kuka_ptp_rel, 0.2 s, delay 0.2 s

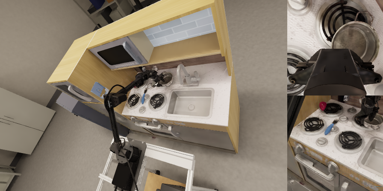R joints -6 42 -15 10 46 -62, 461 -35 129, 28 7 -96, 74 -65 17, 32. Camera -13 -501 791, 40 60 -69, 28 -80 -53

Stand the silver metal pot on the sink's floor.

PTP_REL {A1 -0.22, A2 1.11, A3 -0.61, A4 -0.04, A5 -0.29, A6 -0.23}
GRIP(27.7)
